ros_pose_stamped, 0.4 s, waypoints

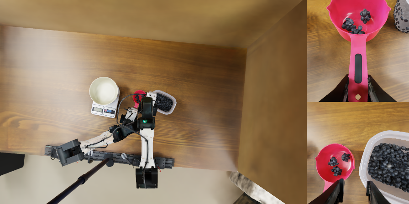R 354 -209 120, 48 6 -87, -8 -99 -11, 26. L 286 -124 40, 64 -17 -75, -28 -96 -2, 20. Camera 271 -250 1342, 7 1 -100, 10 -99 0
right_pose: {position: {x: 0.3542, y: -0.2089, z: 0.1196}, orientation: {x: -0.966, y: 0.054, z: -0.248, w: 0.043}}
right_gripper: {position: 0.0258}
left_pose: {position: {x: 0.2864, y: -0.1240, z: 0.0397}, orientation: {x: 0.925, y: -0.133, z: 0.353, w: 0.042}}
left_gripper: {position: 0.0199}

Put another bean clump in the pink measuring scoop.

right_pose: {position: {x: 0.3379, y: -0.2496, z: 0.1220}, orientation: {x: -0.943, y: 0.134, z: -0.301, w: 0.042}}
right_gripper: {position: 0.0269}
left_pose: {position: {x: 0.2863, y: -0.1240, z: 0.0397}, orientation: {x: 0.925, y: -0.132, z: 0.354, w: 0.042}}
left_gripper: {position: 0.0000}
